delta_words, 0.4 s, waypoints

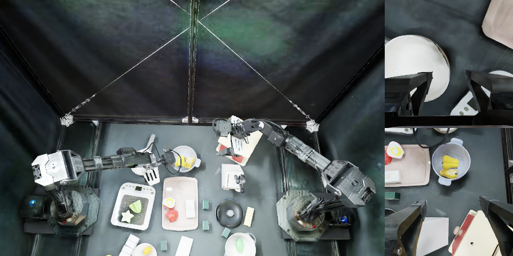R 125 1035 432, -64 76 0, 0 1 100, 70. L -161 1213 373, -4 100 9, 39 10 -92, 47. Camera 1260, 2 90 44, 100 -2 0

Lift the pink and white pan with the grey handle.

R tipaway 0 L left 8 down 14 near 4 tipnear 1 tipleft 2 close 44
